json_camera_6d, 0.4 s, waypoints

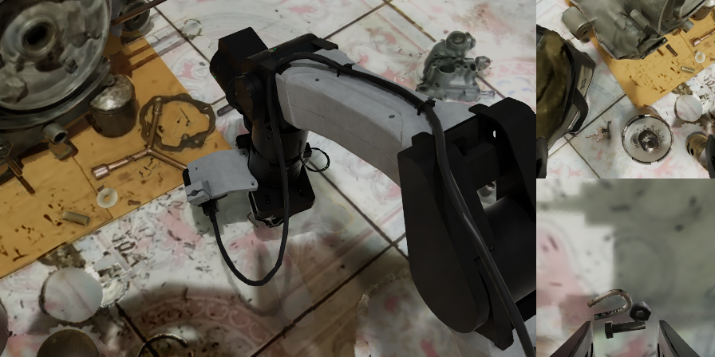R 1 34 799, -7 52 85, -27 -83 49, 39. L -361 -31 474, -5 9 99, 100 0 5, 98. Camera 714, 7 -51 -85
{"right": {"position": [0.001, 0.034, 0.799], "rotation": [-0.960, 0.194, -0.201, -0.270, -0.829, 0.489], "gripper": 0.039}, "left": {"position": [-0.361, -0.031, 0.474], "rotation": [-0.003, -0.996, 0.089, 0.999, 0.002, 0.048], "gripper": 0.098}}

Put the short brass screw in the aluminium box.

{"right": {"position": [0.001, 0.037, 0.802], "rotation": [-0.959, 0.202, -0.199, -0.276, -0.824, 0.495], "gripper": 0.035}, "left": {"position": [-0.361, -0.031, 0.474], "rotation": [-0.003, -0.996, 0.088, 0.999, 0.002, 0.048], "gripper": 0.098}}
